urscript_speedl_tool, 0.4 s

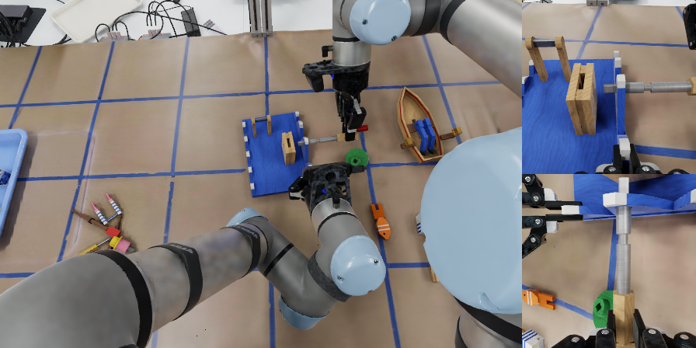R 174 629 384, 9 86 -50, -11 51 85, 18. L 83 652 296, -11 61 78, 99 0 14, 10. Camera 698, -5 91 41, 100 5 0

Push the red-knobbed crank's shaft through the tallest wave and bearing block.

speedl(in_tool([0.032, 0.000, -0.001, 0.00, 0.00, 0.00]), a=5) # right
rq_move(254) # right
speedl(in_tool([0.000, 0.000, 0.000, 0.00, 0.00, 0.00]), a=5) # left
rq_move(255) # left
